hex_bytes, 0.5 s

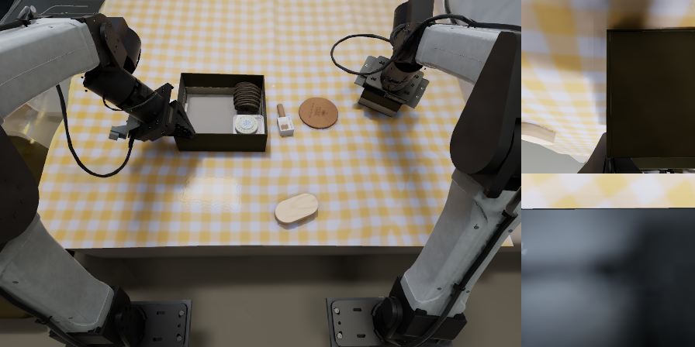R 309 523 462, 21 90 39, 87 1 -50, 97. L -143 467 297, 53 84 -3, -4 6 100, 2. Camera 551, 0 91 41, 100 0 0

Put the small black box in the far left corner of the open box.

7E180087E80080080000B800800800800800800FFF
